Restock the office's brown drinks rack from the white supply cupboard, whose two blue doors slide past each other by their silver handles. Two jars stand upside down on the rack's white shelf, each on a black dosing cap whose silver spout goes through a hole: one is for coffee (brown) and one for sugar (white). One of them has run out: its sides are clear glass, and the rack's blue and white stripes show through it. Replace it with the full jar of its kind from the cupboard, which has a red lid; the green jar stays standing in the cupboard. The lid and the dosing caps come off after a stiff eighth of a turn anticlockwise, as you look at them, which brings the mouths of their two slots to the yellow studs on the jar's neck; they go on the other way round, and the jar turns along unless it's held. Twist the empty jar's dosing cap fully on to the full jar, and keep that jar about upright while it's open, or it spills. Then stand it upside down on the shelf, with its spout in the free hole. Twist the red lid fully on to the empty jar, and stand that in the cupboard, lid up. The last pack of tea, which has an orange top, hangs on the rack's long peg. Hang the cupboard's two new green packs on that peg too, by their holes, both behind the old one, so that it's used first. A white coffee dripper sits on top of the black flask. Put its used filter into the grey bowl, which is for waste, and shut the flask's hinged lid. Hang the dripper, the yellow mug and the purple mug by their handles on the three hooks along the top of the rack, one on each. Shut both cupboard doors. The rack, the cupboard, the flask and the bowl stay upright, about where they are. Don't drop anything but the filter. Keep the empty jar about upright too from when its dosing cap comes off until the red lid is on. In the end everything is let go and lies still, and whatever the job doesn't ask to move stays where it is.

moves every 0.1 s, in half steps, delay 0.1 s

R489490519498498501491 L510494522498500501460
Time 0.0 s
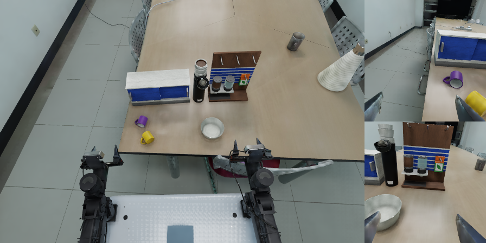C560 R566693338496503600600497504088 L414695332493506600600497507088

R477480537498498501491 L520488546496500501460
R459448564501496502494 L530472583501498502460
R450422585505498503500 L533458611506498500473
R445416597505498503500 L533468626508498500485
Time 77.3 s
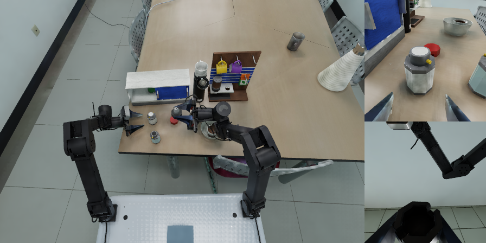C560 R488671359401488498503498400044 L445721380595522523524501403062

L501496498
L501496498
L501496498
hold
hold
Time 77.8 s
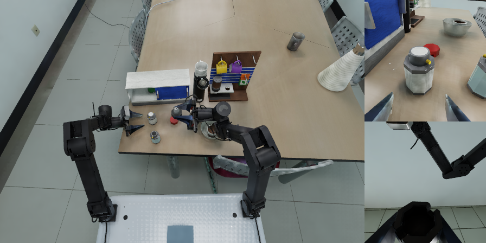C560 R488671359401488498503498400044 L445721379595521523524500403062

hold
hold
L509506502
L518512506
L532518512504498499500
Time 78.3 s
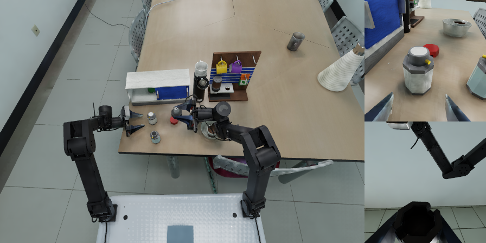C560 R488671359401488498503498400044 L446721379595521523523499403062

L542524518
L543524522
L541520522
L530514519501494502500
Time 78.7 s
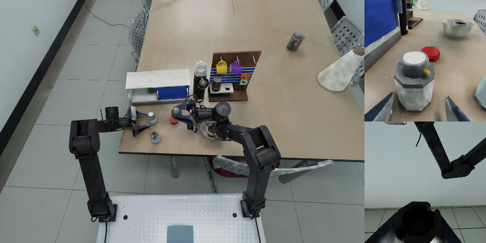C560 R488671359401488498503498400044 L455724381596519522523500403062

L522512515501494502500
L509510512501494504500
L501508510501496504500
L498508509
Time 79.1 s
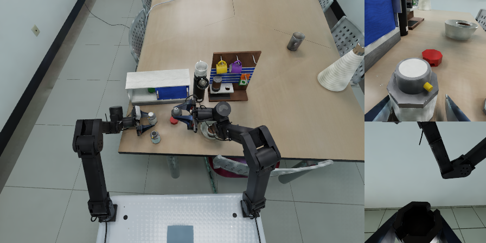C560 R488671359401488498503498400044 L458724382595519523524500403062

L498508507
L498508507
L498508507
L498506507
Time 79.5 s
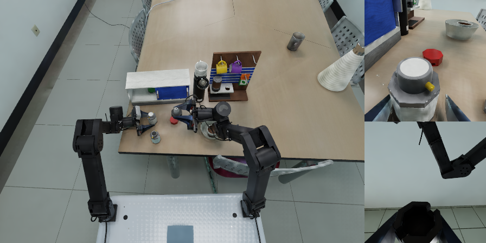C560 R488671359401488498503498400044 L458725383595519524524499403062

L499504504
hold
hold
hold
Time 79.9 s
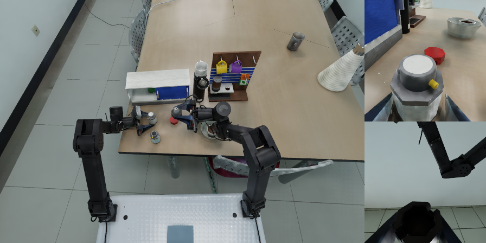C560 R488671359401488498503498400044 L457726383595520524525499403062

hold
L500500500500500500470
L500500500500500500470
L500500500500500500482
L500500500500500500489
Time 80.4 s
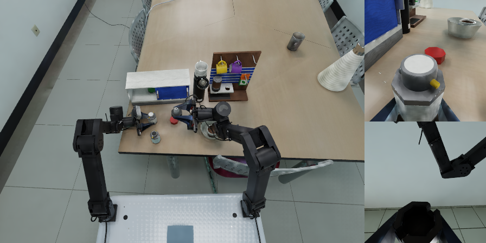C560 R488671359401488498503498400044 L457726383595520524525500403044

L500500500500500500489
L500500500500500500489
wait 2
L500486500
L500472500
L515434486500502500490
L530398474502506499490
L550380460501512498490
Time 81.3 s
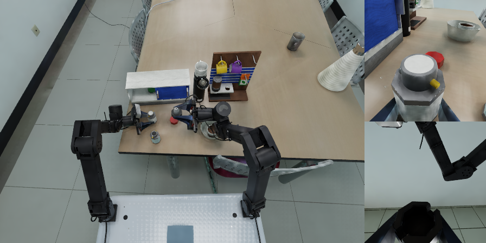C560 R488671359401488498503498400044 L459716382595521524524501403044

L554384453498512499490
L569416439496514499490
L583440429496516499490
L599468421496520499490
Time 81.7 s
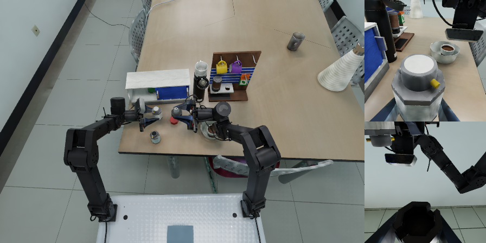C560 R488671359401488498503498400044 L472699371597521515515501401044

L603476418499520498490
L588474434502516499490
L572466450502512499490
L541464475
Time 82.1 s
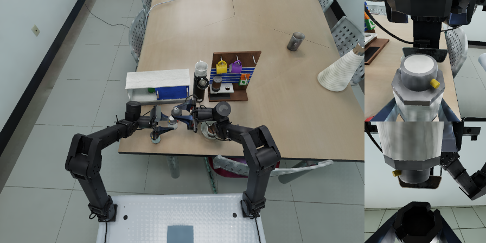C560 R488671359401488498503498400044 L490696358598521503503500400044

L524468488
L510476497
L504484501
L502490499
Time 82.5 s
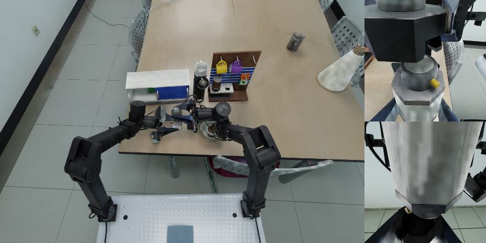C560 R488671359401488498503498400044 L493693357598521503503500400044

L500490500
L500490500
L500490500
L500490500
L500494500
hold
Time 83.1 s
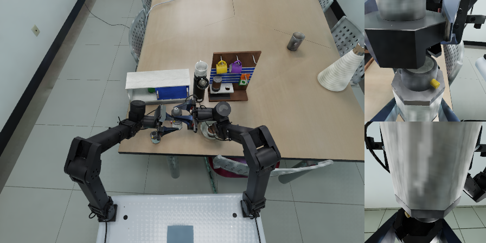C560 R488671359401488498503498400044 L493692357598521503503501400044

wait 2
R500508492505500503490
R502514485510500508490
R503512487508500508490
R503504495503500505490
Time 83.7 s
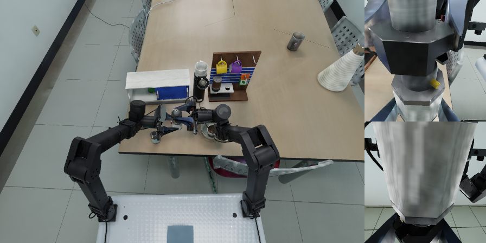C560 R488672357401485497503502400044 L493692357598521503503501400044

hold
hold
hold
hold
